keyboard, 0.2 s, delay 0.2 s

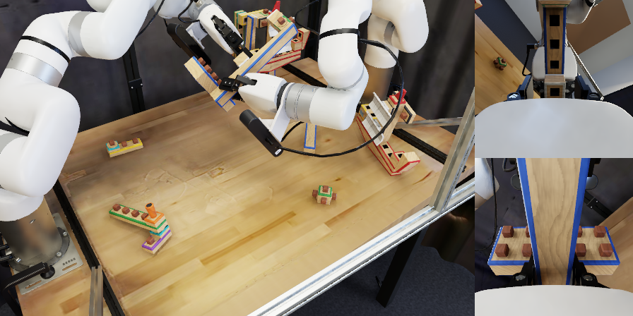R -18 469 826, -81 15 57, 43 81 40, 31. L 13 412 911, 50 16 -85, -43 -81 -40, 55. Camera 700, 0 64 77, 100 0 0

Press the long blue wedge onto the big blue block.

R> x31 L> d12 f3 s23
